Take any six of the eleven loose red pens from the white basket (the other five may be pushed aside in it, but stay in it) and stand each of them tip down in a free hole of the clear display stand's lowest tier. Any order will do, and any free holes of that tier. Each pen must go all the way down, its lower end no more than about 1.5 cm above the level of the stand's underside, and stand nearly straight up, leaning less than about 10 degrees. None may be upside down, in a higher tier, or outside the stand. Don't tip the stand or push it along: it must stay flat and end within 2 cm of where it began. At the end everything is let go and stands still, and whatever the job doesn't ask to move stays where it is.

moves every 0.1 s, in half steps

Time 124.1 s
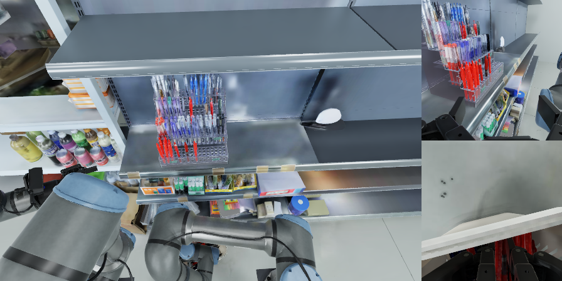C551 R466861320494599510478489597015 L412661340587518546547500412087

R503510501
R504510500
R503510501
R504508500
R504508500502500499500
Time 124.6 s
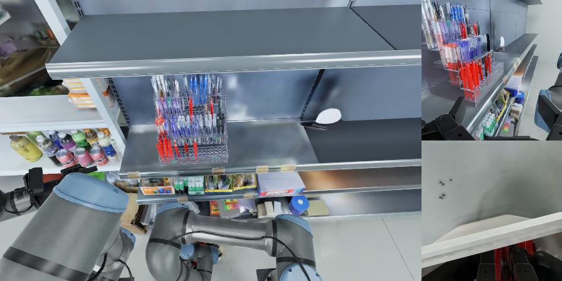C551 R466862320494599509478490597015 L412661340587518546547500412087

R504506500
R504508500
R504506500
R504508500
R502508499
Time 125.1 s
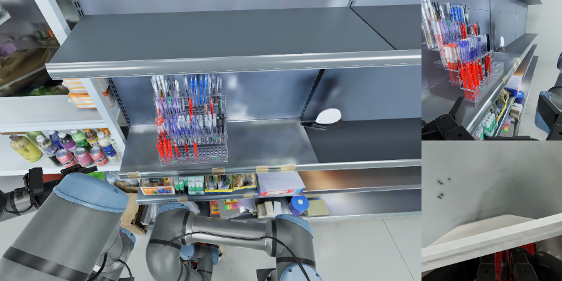C551 R466863320494599510478489597015 L412661340587518546547500412087

R504508500
R504506500
R504506500
R504508500
R506508499
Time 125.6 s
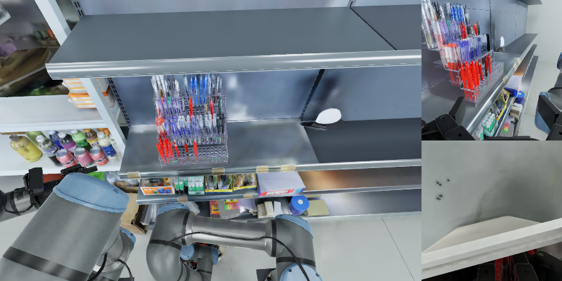C551 R465864320494599510478489597015 L412661340587518546547500412087

R506506499
R508504498
R508504498
R508504498
R508504498
R508504498
R508504498
R508504498
R508504498
R508504498
R508504498
R508504498
R508504498
R507502500
R505500501
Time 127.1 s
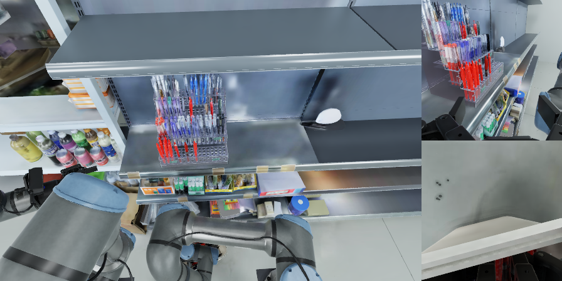C551 R465864321494599510478489597015 L412661340587518546547500412087

R505500501499500498485
R504500500499500498485
R504502500500500500486
R504500500500500500492
R504500500500500500492
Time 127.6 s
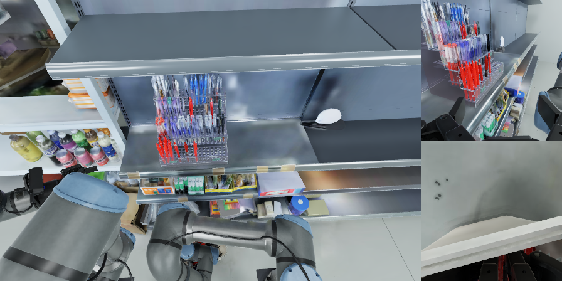C551 R465864321494599510478489597008 L412661340587518546547500412087

R506502499499500498492
hold
hold
hold
hold
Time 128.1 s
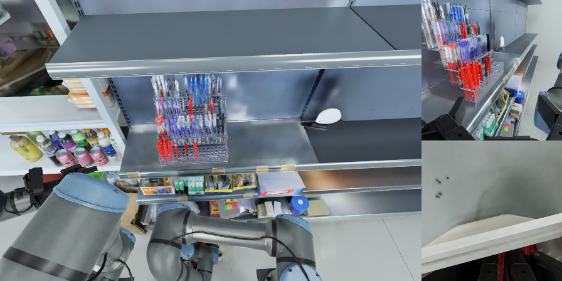C551 R466864321494599510478489597008 L412661340587518546547500412087

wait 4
R504496500501500497492
R508492502501500495492
R514488504502500492492
R509486504502500492492
R514490508504500495492
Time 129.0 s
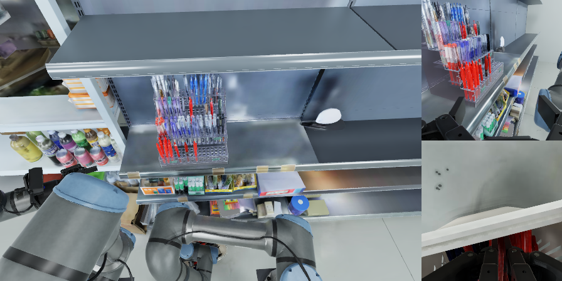C551 R469863321499599511478489597008 L412661340587518546547500412087

R517496513507498496492
R522502518511498498492
R526504517511496498492
R526504517511496498492
R526502517511496498492
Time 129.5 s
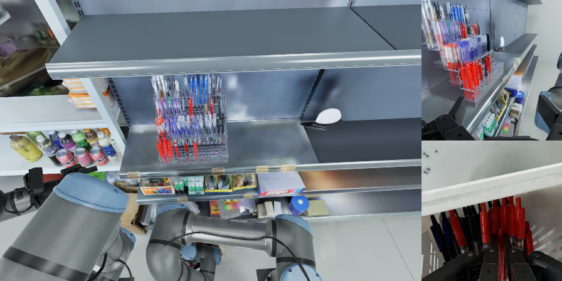C551 R474863325500598518476483595008 L412661340587518546547500412087

R516506512506498499492
R507510505
R500510500
R500506500
R500500500500500500514
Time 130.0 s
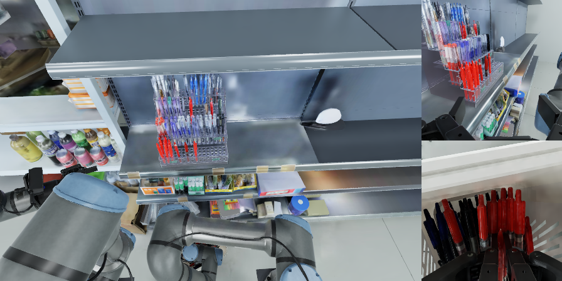C551 R475865326501598520475481595008 L412661340587518546547500412087

R498500501500500500508
R500500500500500500508
hold
hold
hold
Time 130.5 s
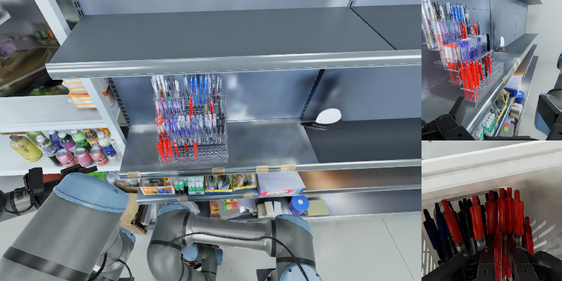C551 R475865326501598520475481595016 L412661340587518546547500412087

hold
hold
hold
hold
hold
R505492501
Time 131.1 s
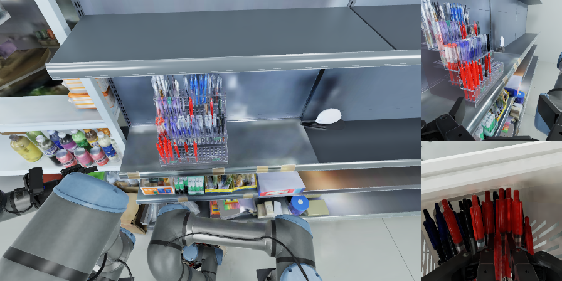C551 R475865326501598520475481595016 L412661340587518546547500412087

R508484502
R519484505498500501505
R524492509496500500505
R531498510494500501505
R535502508493500500500
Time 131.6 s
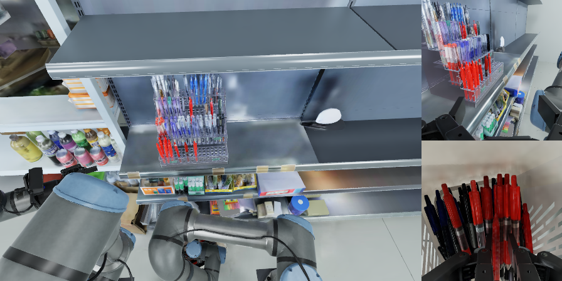C551 R480862328500599517475483595021 L412661340587518546547500412087

R531502505
R529502506495500499500
R527500507496500500500
R528500509493500500500
R526500506
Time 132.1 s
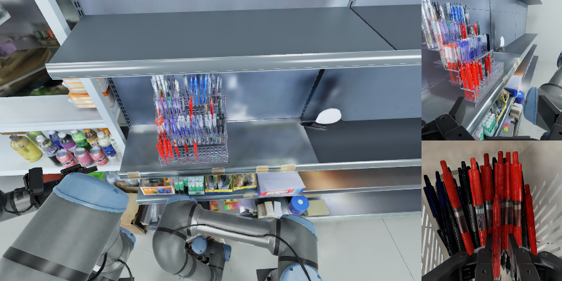C551 R486862329500599513475487596021 L412661340587518546547500412087

R524500505496500500500
R521500504496500500500
R516502504
R516502504
R515500503497500499500
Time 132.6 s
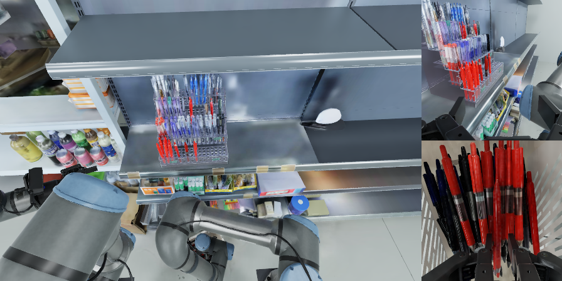C551 R490862330500599511475490596021 L412661340587518546547500412087

R516500504
R514500504496500500500
R511500503
R513500502
R510500501
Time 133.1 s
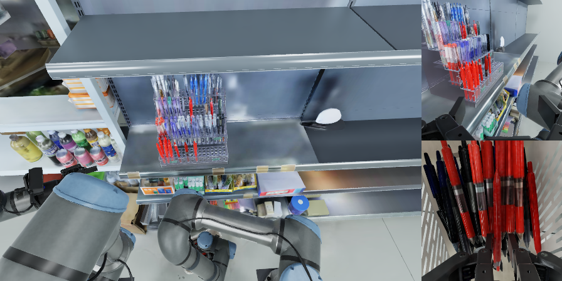C551 R492862331500600509475492596021 L412661340587518546547500412087

R510502501497500499500
R508502502
R508502502
R505500501
R505500501498500501500
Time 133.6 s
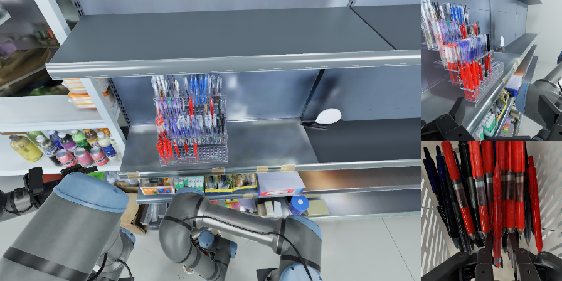C551 R494862331500600508475493596021 L412661340587518546547500412087

R507500500
R508500502
R507500500
R508500502
R507502500497500499500
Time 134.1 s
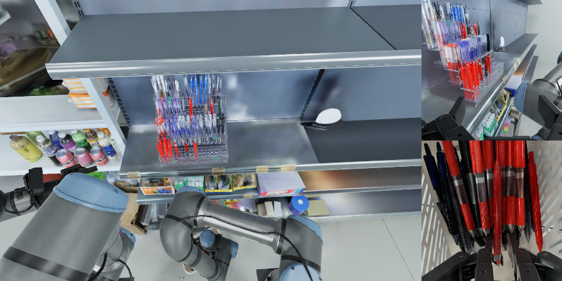C551 R495862331500600507475493597021 L412661340587518546547500412087

R508502502
R507502500
R504500502
hold
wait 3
R506506499493498500500
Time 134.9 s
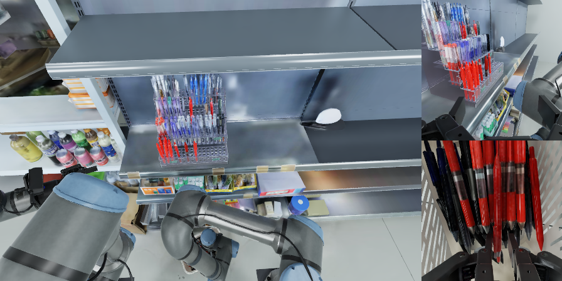C551 R496863331500600506475495597021 L412661340587518546547500412087

R512512497486496499500
R511516498487498498500
R503514501
R497510502
R500510500
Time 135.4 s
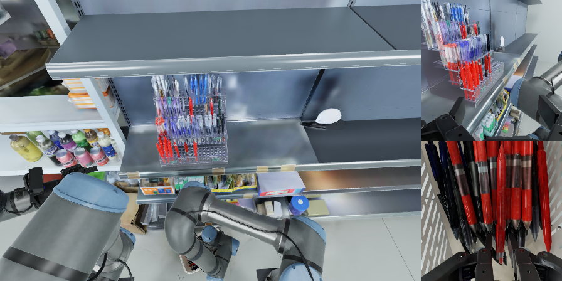C551 R498865331501600500474501596021 L412661340587518546547500412087

R500506500
hold
R498500501500500500478
R498500501500500500478
R498500501500500500480
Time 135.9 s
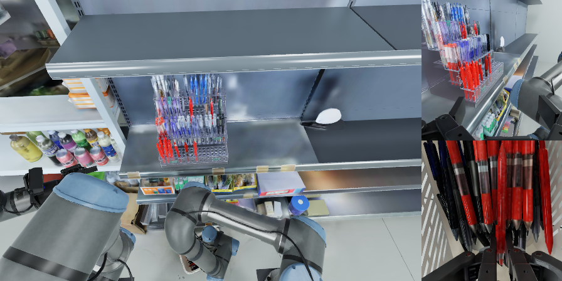C551 R498866331501600499474501596011 L412661340587518546547500412087

R498500501500500500488
R498500501500500500488
R500500500500500500488
hold
hold
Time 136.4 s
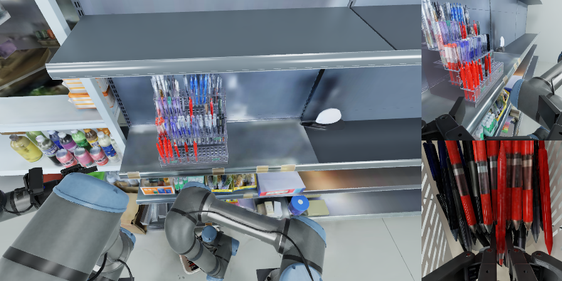C551 R498866331501600500474501596011 L412661340587518546547500412087

hold
hold
R500492500
R500484500
R498478501
R498478501
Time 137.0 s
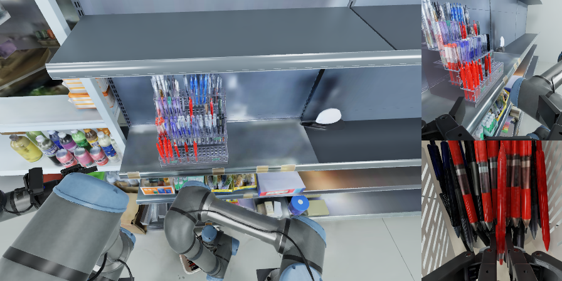C551 R498863331501600499474501596011 L412661340587518546547500412087

R503474501
R507472500
R512468500
R510474501
R510472501
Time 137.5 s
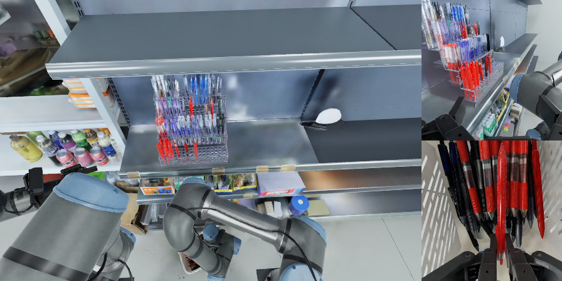C551 R500857331501600499474501596011 L412661340587518546547500412087

R511472503
R513468502
R510474501
R505484501
R501494502
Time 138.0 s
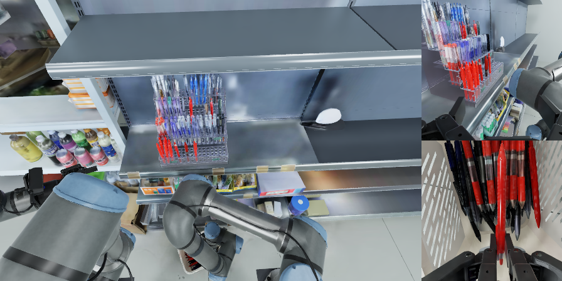C551 R502852331501600499474501596011 L412661340587518546547500412087

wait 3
R491494505503500501490
R473474518507498505490
R447442535515496510490
R418406554523494517490
R395372567529494523490
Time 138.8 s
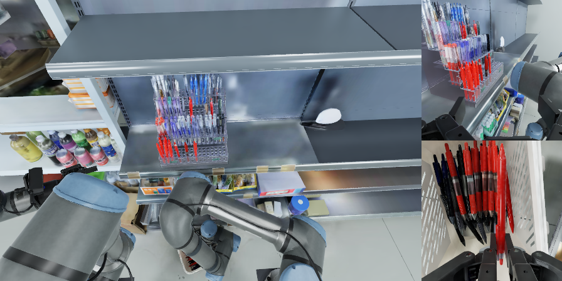C551 R492841338494599510472489595011 L412661340587518546547500412087

R379338574537494527490
R369302577540496533490
R369270573543496535490
R376240569545500541490
R392214557546502545490
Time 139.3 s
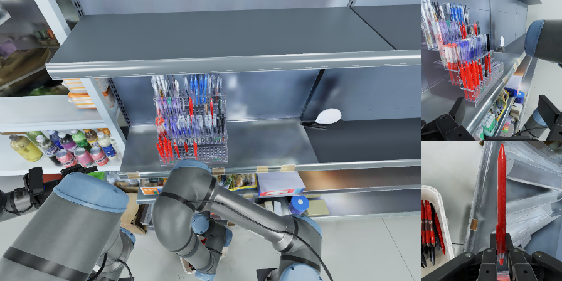C551 R464792355468586540478452585011 L412661340587518546547500412087

R436310532531502530490
R451300523530502531490
R465274520533506537490
R471296517526506533490
R493298508524508534490
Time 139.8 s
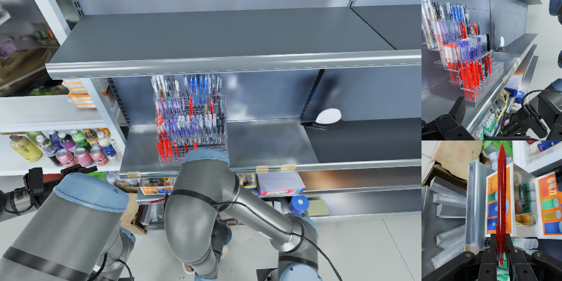C551 R454744361450563560497430571011 L412661340587518546547500412087

R515282505526510541490
R538204501535514556490
R565228497529516555490
R588256493524516553490
R604288493518516552490
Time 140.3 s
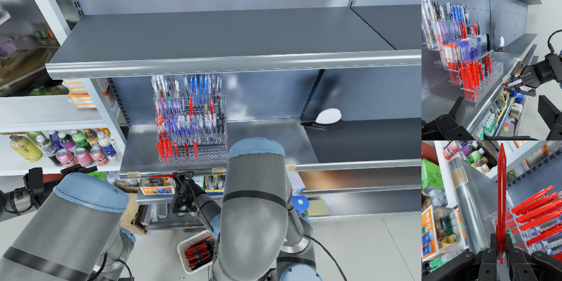C551 R466687361440526576534422553011 L412661340587518546547500412087

R612324494514516548490
R612358494511514542490
R604390496507514535490
R589420498505510529490
R568444498501508522490
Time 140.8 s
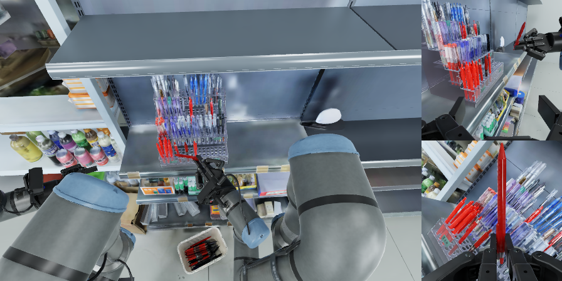C551 R488661360444504583559432543011 L412661340587518546547500412087

R543470498501504513490
R518486499500502507490
hold
hold
hold
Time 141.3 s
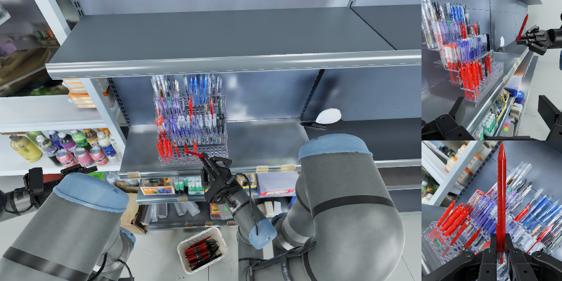C551 R493657360445500584565436542011 L412661340587518546547500412087

hold
R500502500525500460490
R500502500551500420490
R500500500571500390490
R500500500572500392490
R500500500570500393490
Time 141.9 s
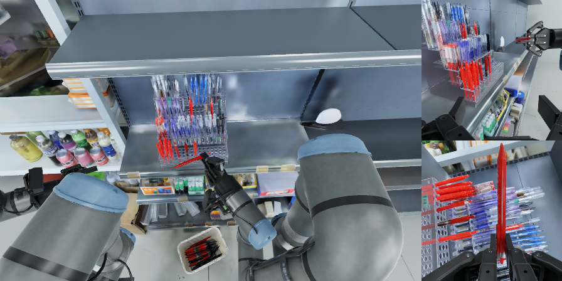C551 R493657360446500584518402512011 L412661340587518546547500412087

R500502500570500393490
R500500500569500391490
R500500500572500392490
R500500500572500392490
R500500500572500392490
